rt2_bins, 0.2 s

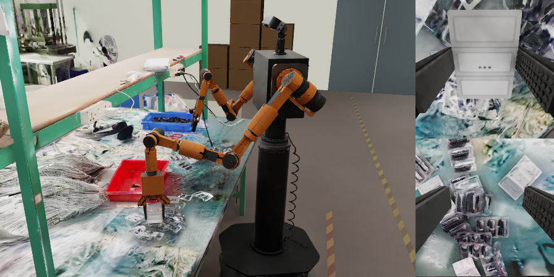R 381 -402 162, 27 0 -96, -1 -100 0, 72. L 587 396 65, -1 0 -100, -100 -1 1, 60. Camera 512 1775 899, -9 -93 -34, -99 10 0

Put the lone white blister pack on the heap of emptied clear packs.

0 128 128 128 128 128 128 1 128 128 123 128 128 128 51
